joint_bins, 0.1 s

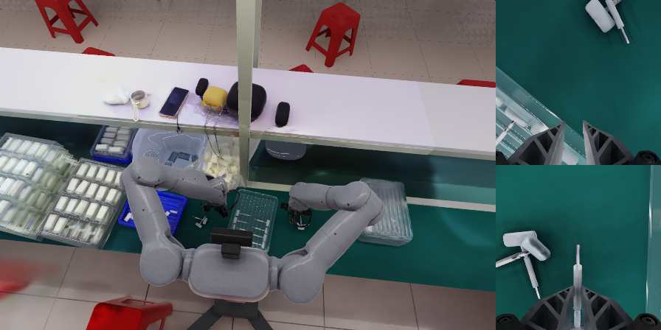R joints 26 -52 -72 -109 -13 -13 30, 328 -243 68, 1 0 -100, 21 98 1, 4. L joints -15 -61 50 -109 68 -41 -10, 311 94 74, -7 -9 -99, 84 54 -10, 14. Camera -106 -47 1334, 48 3 -88, 10 -100 1

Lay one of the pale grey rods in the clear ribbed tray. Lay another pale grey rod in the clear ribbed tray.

119 125 142 130 163 158 135 0 123 136 134 122 111 135 112 41
